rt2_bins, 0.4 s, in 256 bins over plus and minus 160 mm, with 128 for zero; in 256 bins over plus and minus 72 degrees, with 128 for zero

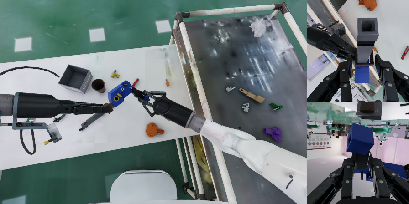R 376 29 201, 52 82 -25, -85 52 -7, 23. L 297 158 256, 13 -80 -59, 41 58 -70, 41. Camera 138 0 809, 32 -6 -95, -2 -100 5

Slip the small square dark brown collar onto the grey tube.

0 128 127 126 128 128 128 255 130 156 142 128 138 143 142
